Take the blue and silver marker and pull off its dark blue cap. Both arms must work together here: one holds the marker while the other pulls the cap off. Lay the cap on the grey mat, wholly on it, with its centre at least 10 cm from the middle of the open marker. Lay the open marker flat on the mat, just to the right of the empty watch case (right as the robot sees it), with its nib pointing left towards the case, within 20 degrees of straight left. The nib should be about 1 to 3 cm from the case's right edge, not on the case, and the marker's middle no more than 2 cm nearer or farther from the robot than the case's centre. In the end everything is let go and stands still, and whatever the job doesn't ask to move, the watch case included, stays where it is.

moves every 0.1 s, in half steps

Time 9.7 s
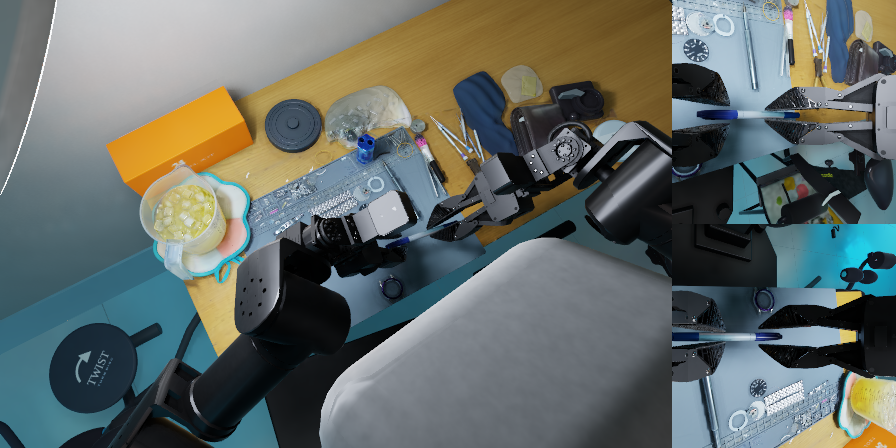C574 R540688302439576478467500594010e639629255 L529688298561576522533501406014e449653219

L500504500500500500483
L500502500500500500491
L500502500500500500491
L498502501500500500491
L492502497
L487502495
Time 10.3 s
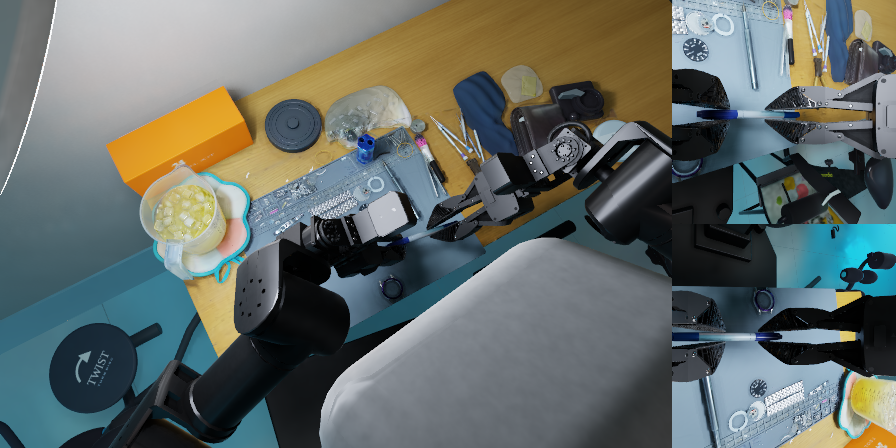C574 R539688302439576478467500594010e639629255 L528689298561576522533501405011e449653218

L479502492
L472502491
R504502505 L456504487
R505502506 L444504484
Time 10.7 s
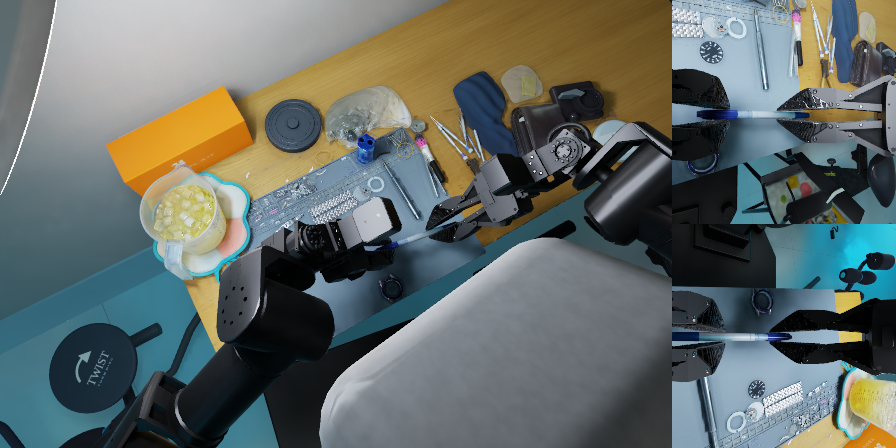C574 R539688302439576478466500594010e639629255 L523689296561576522533501405011e445653215

R502500504 L456502487
L469502490
L486498493
L492498497
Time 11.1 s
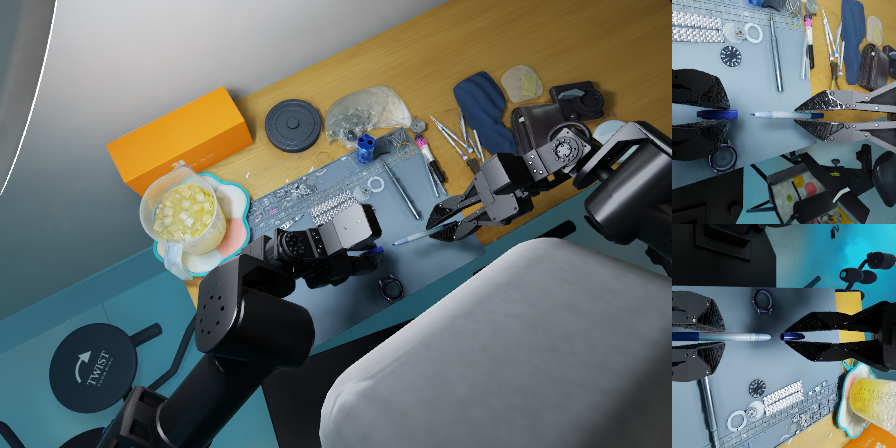C574 R539687302439576478467500594010e639629255 L517689294561576522533501406011e442652211

hold
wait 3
R507506492499496498491 L500508500
R516514486499492498491 L500516500
R529532469500482500491 L500536500
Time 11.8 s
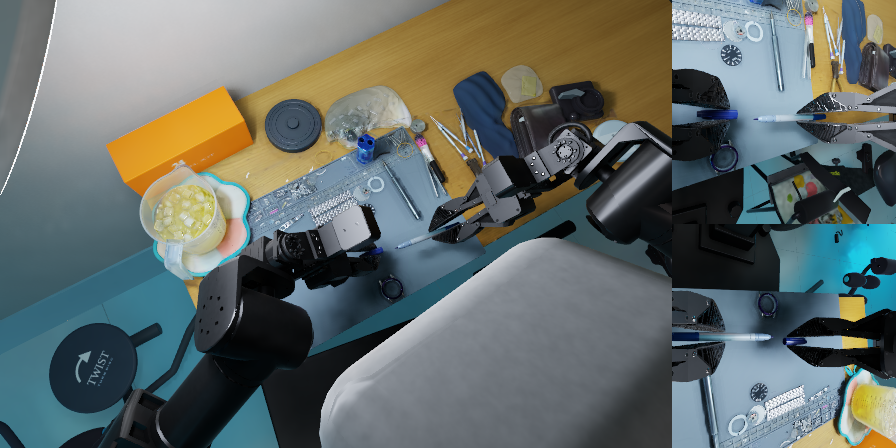C574 R541689300440576476462499592010e640628255 L517691294561576522533501405011e442652210

R541546455500476500491 L498550501
R542550458496482497491 L499552498
R534548464496488497491 L499548498
R519542475497494499491 L500534500
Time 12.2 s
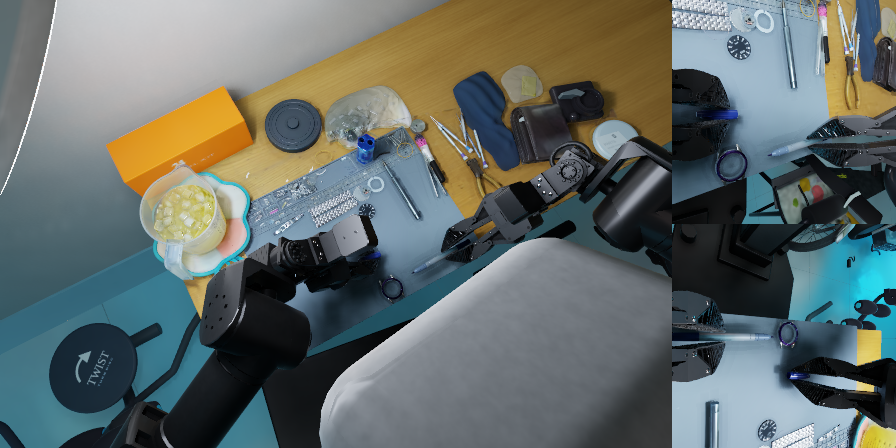C574 R548698294444577469451500587010e642626253 L517700294561576522533501405011e443653206

R510536484 L499524498
R503526492 L501514502
R499518494 L500514500
R496508495 L501508502
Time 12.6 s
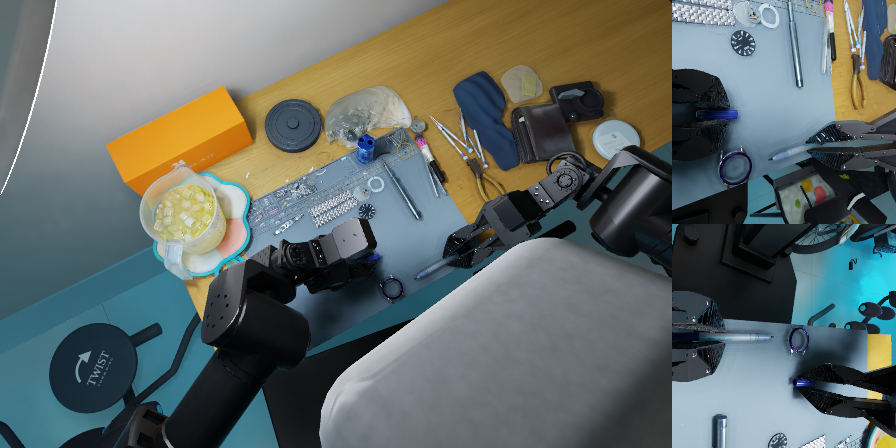C574 R550703293445577468451501587010e641627252 L517703294561576522533501405011e443653205

R496502497 L500504500
R496502497 L500504500
R496502497 L498504501
R496502497 L498504501
R498502496 L500504500
L497504499
L497504499
L497504499
R499500498500500500514 L497504499498500501514
R499500498500500500513 L497502499498500501513
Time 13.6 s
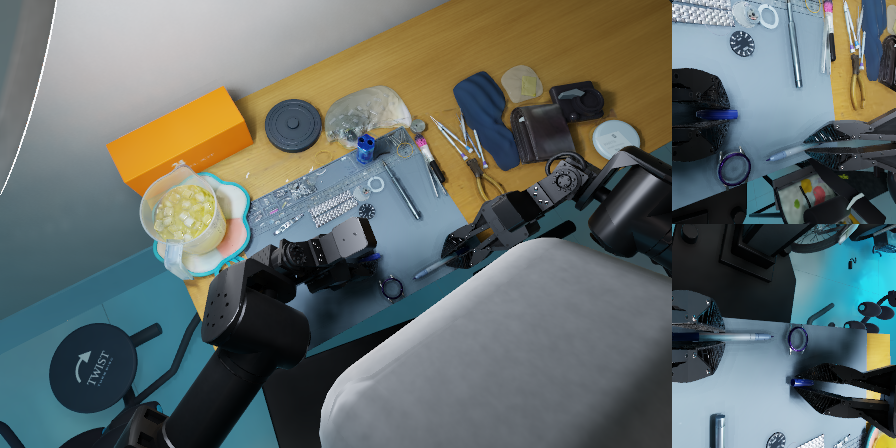C574 R549703293444576468451500587014e641627252 L517703294561576522533501405015e444653205

R501500497500500500510 L499502498498500501510
L501502497
R504488500 L497490495
R505474502 L497476493
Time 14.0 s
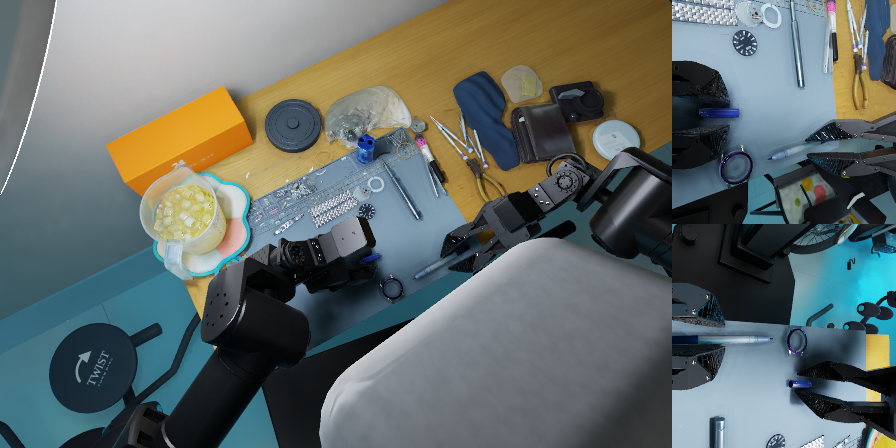C574 R549702292444576468451501587020e642626251 L517703293561577521533499406021e443653206

R518444514500500500508 L482444491503500501508
R530422521503500501508 L473416489504500500508
R541416532504500500519 L459408488504500500519
R547418529502498499516 L453410484504500500515
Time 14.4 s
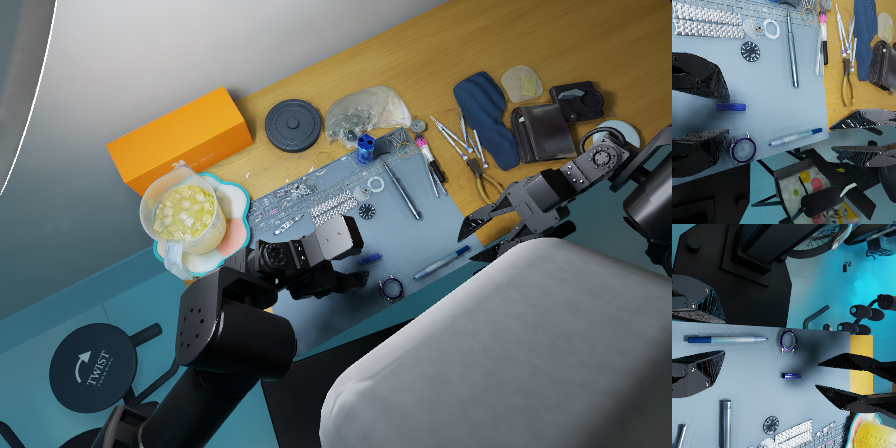C574 R556687295444576467451501587034e646619251 L510689289561577520533499406035e438650205

R536442525502500499515 L464434490504500500515
R522462518503500501509e506494493 L479454497504502500508
R510480507502500499505 L490476498
R501490506 L495486504
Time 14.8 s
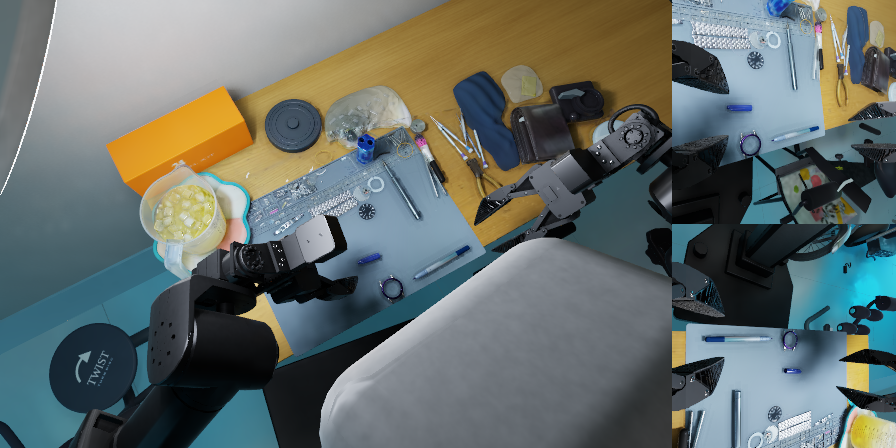C574 R560681298444577468451501587045e648617250 L506682287560577521533500406046e433648205

R498496501 L501492502
R499496503 L501492502
R497496504 L502492504
R497496504 L502492504
R499496503 L501494502
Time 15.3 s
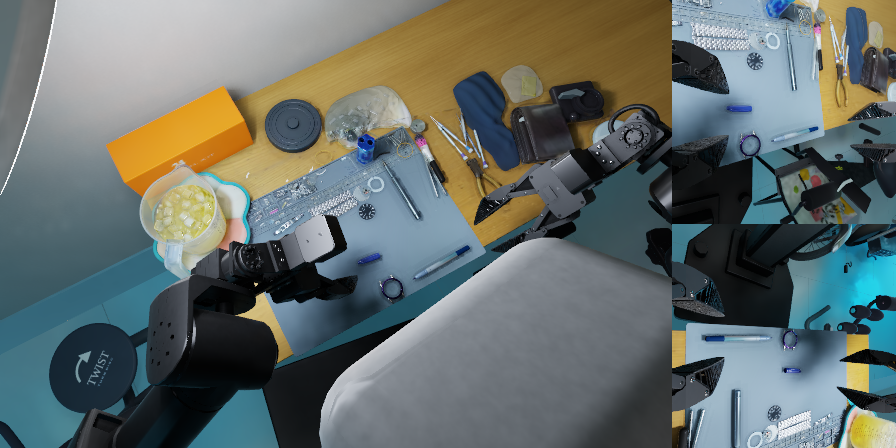C574 R560681298444577468451501587045e648617250 L506682288561577521533500405046e433648205

L503496501
hold
hold
hold
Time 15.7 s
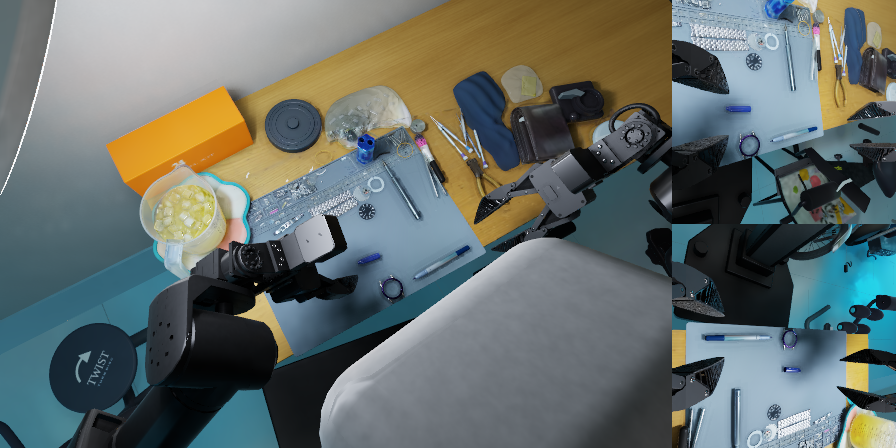C574 R560680298444577468451500587045e648617250 L506681288561577521532501405046e433648205

hold
hold
hold
hold
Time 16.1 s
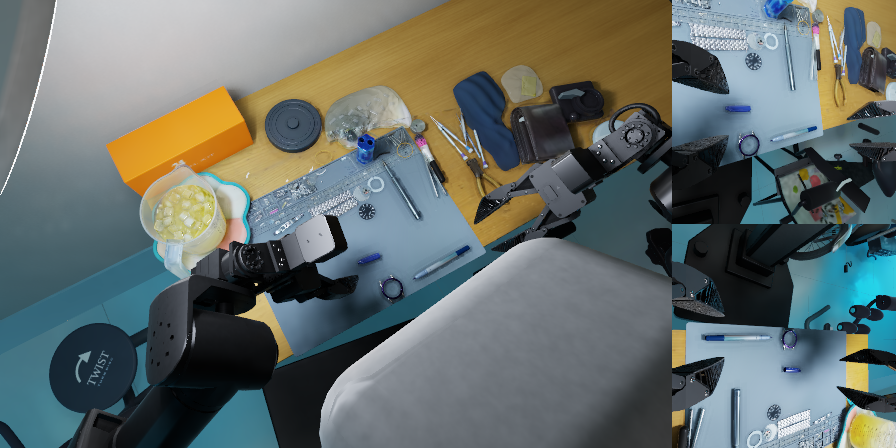C574 R560680298444577468451500587045e648617250 L506681288561577521532501405046e433648205

hold
hold
hold
hold
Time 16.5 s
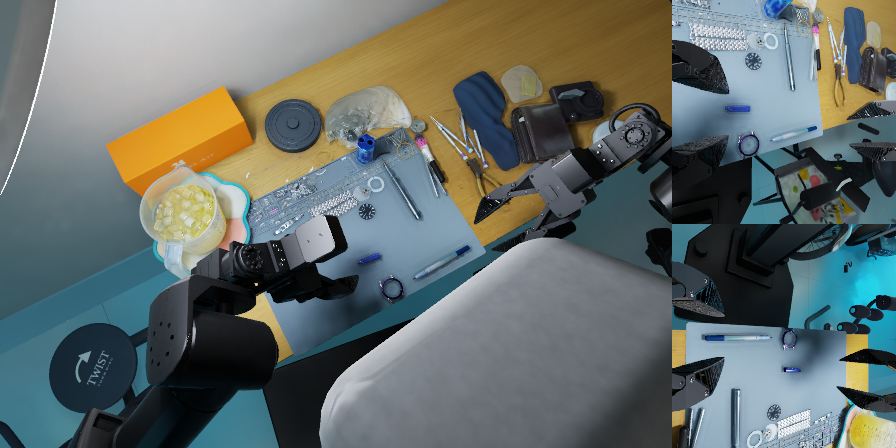C574 R560680298444577468451500587045e648617250 L506681288561577521532501405046e433648205

done
